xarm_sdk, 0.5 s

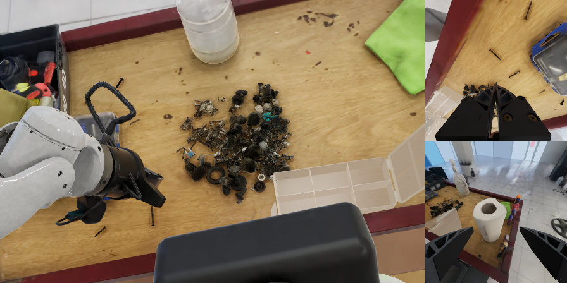R 262 -408 232, 76 31 -58, 39 -92 2, 89. L 322 164 69, 17 -31 -94, 72 68 -10, 4. Camera -3 -14 869, 42 9 -90, -13 -98 -16
right.set_servo_cartesian([262.5, -408.5, 232.2, 178.4, -54.8, 24.3])
right.set_gripper_position(844)
left.set_servo_cartesian([322.0, 163.7, 69.0, -174.2, 19.6, 135.3])
left.set_gripper_position(35)

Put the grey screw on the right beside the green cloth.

left.set_servo_cartesian([380.3, 94.8, 67.5, -171.0, 22.3, 142.6])
left.set_gripper_position(0)
